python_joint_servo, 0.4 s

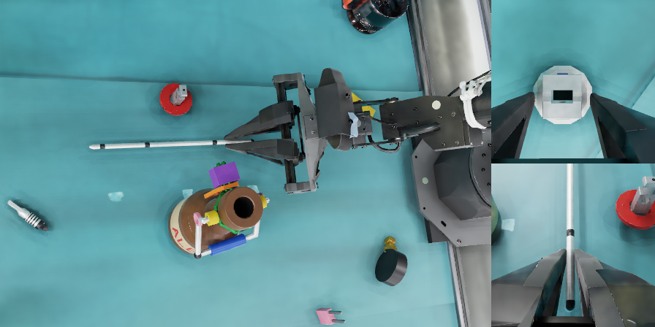R joints -17 11 57 -22 -38 7, 57 -67 41, 0 87 -50, 100 2 4, 5. L joints 61 -16 69 -59 15 78, 195 306 26, 29 -41 -86, -82 -58 0, 41. Camera -114 199 696, 19 -38 -90, -9 -92 37
right.servo_j([-0.299, 0.189, 0.987, -0.382, -0.668, 0.117])
right.gripper.move(0.005)
left.servo_j([1.068, -0.288, 1.202, -1.023, 0.253, 1.368])
left.gripper.move(0.041)

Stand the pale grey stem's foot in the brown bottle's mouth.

right.gripper.move(0.000)
left.servo_j([1.060, -0.260, 1.200, -1.126, 0.237, 1.456])
